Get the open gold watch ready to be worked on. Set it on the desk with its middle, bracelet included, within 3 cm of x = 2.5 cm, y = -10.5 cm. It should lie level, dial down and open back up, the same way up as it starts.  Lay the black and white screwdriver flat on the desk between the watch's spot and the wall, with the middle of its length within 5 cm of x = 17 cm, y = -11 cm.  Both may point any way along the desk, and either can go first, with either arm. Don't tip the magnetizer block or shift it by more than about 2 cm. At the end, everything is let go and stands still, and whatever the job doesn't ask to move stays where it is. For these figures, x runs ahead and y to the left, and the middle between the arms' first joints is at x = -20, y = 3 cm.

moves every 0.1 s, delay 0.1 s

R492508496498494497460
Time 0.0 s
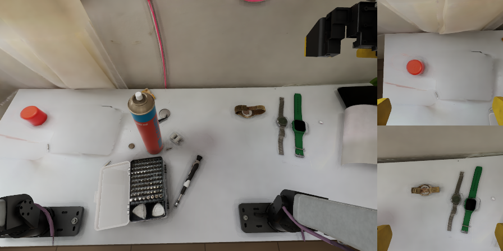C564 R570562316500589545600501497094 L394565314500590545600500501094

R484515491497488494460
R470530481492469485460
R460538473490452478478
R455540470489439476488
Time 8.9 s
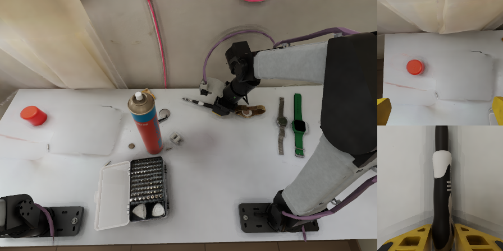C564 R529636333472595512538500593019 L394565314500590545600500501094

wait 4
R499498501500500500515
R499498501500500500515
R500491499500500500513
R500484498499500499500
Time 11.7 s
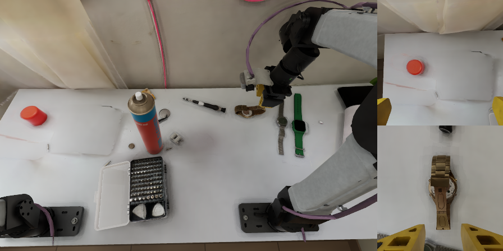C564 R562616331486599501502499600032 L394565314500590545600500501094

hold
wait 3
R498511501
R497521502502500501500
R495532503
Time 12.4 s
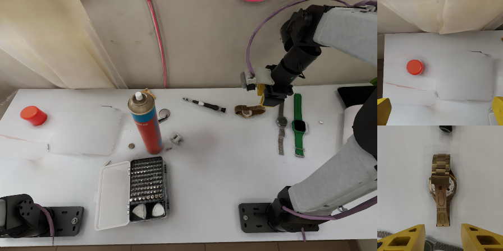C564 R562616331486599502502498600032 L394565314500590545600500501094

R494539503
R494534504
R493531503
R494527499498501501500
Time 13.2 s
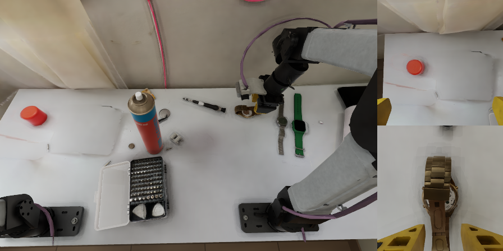C564 R561626331486599504501496600032 L394565314500590545600500501094

R496515496497501501500
R496514496497502501500
R496514495497502501500
R497512495497501501500
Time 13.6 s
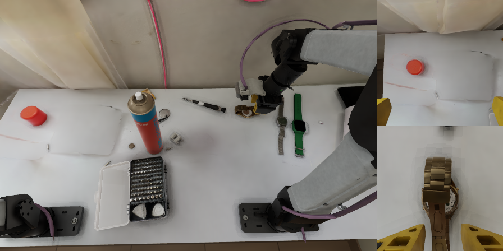C564 R561627331486599504501496600032 L394565314500590545600500501094

R498508497
R499503500
hold
hold
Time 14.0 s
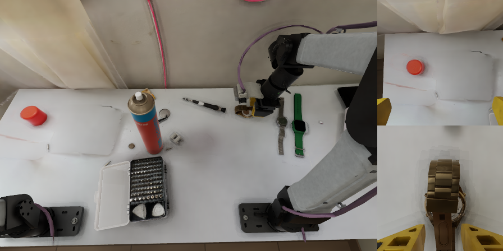C564 R560630330486599502502498600032 L394565314500590545600500501094

hold
hold
R500500499499500500467
R500500499499500500467
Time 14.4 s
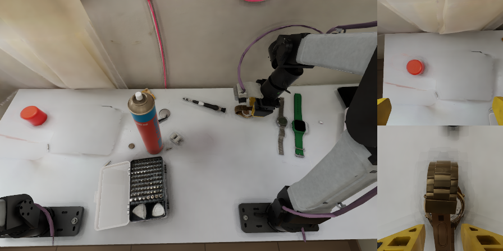C564 R560630330486599502502498600023 L394565314500590545600500501094

R500500499499500500487
R500500499499500500487
R500500500500500500487
R500491498499500500490
R500482496
R491470484499502500490
R482458475501503500490
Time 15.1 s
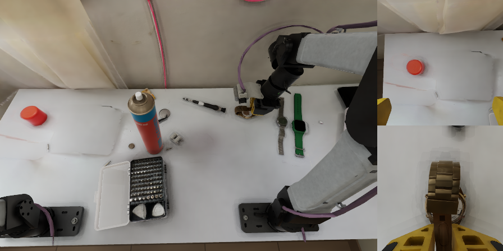C564 R560629328485599499503502600014 L394565314500590545600500501094

R469459456503505500490
R461467438502506500490
R450483441500508500490
R442492457499510500490
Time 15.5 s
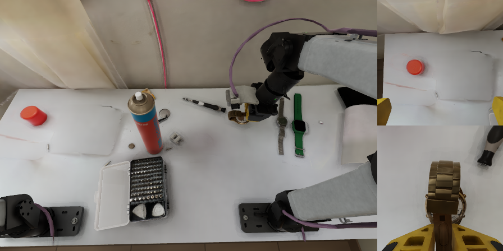C564 R549619315485599502503499600014 L394565314500590545600500501094

R437500480502508500490
R436506491505505501490
R451514500507503502490
R465523503506501502490
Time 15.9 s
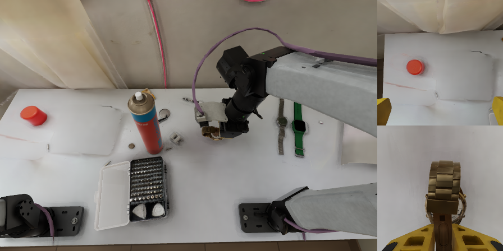C564 R525620303485599499500501600014 L394565314500590545600500501094

R484524505505502501490
R494519507504503500490
R498511509505502500490
R499507508505501500490
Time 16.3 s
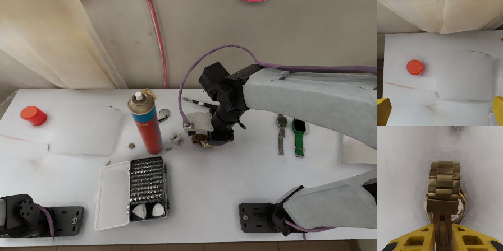C564 R523628302486599498501503600014 L394565314500590545600500501094

R499503507505501500490
R499500506504501500490
R499499507504500500490
R499499507504500500490
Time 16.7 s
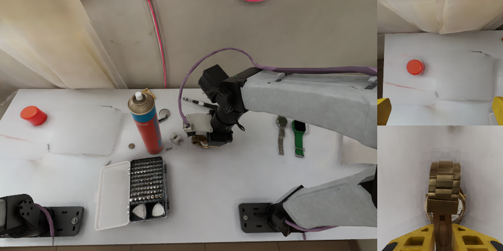C564 R522629302486599498502502600014 L394565314500590545600500501094

R499499507504500500490
R499499507504500500490
R499499506504500500490
R499499504
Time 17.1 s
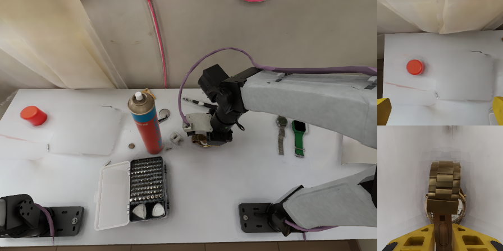C564 R522629303486599500502501600014 L394565314500590545600500501094

R500499502
hold
hold
hold
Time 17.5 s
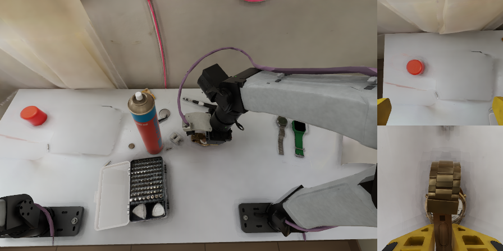C564 R522630304486599502502499600014 L394565314500590545600500501094

hold
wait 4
R500498500500500500522
R500498500500500500522
R502491498499500500518
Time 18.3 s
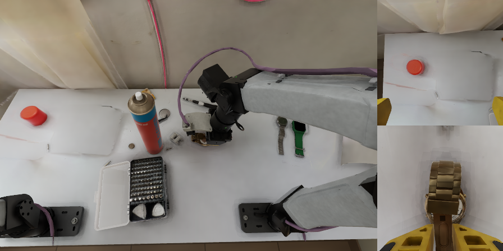C564 R522629304486599502502498600034 L394565314500590545600500501094

R504484497
R510469492496499498500
R513455489494499497500
R510452496497499499500
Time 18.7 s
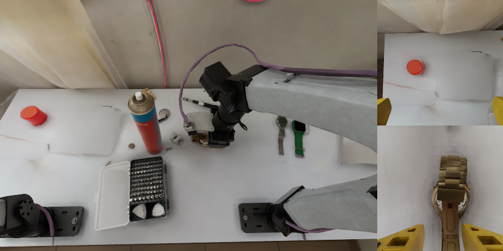C564 R524623302487599501503500600034 L394565314500590545600500501094

R507456500499499500500
R505470501499498500500
R503479502500498500500
R502488501
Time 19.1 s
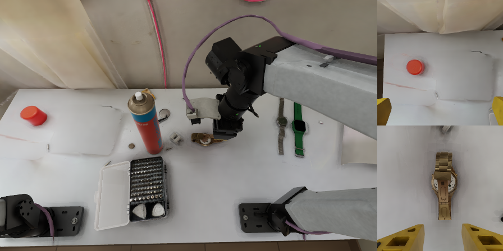C564 R525612303486599502503498600034 L394565314500590545600500501094

R501492500
R500494502
R499494503
R499494504
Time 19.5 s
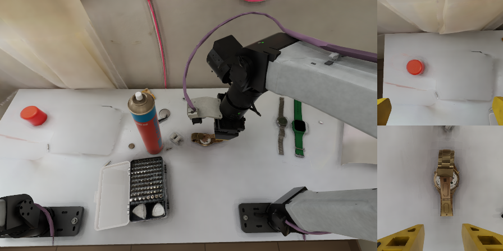C564 R526611302487599501503499600034 L394565314500590545600500501094

R499494504
R499495503
R499498501
R500500500
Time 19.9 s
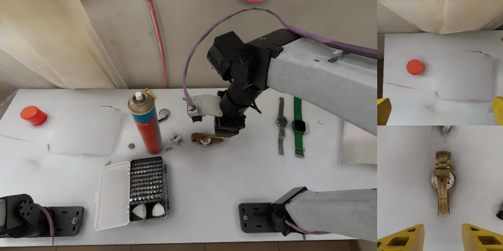C564 R525610303486599502502498600034 L394565314500590545600500501094

hold
hold
hold
hold
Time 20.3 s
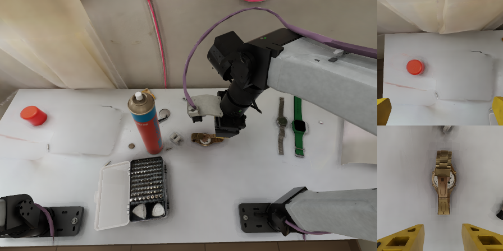C564 R525609303487599502501498600034 L394565314500590545600500501094

hold
hold
hold
hold
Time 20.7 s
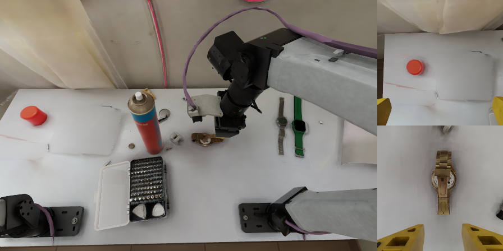C564 R525609303487599502501498600034 L394565314500590545600500501094

hold
hold
hold
hold
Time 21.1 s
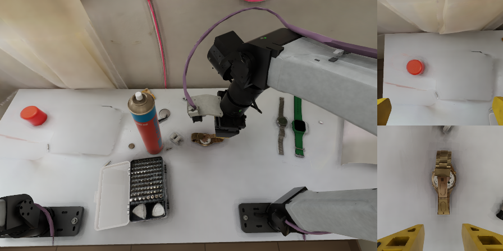C564 R525609303487599502502498600034 L394565314500590545600500501094

hold
hold
hold
hold
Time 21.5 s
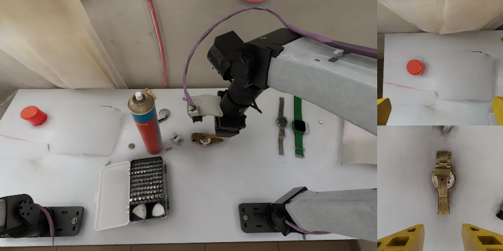C564 R525609303487599502502498600034 L394565314500590545600500501094

done
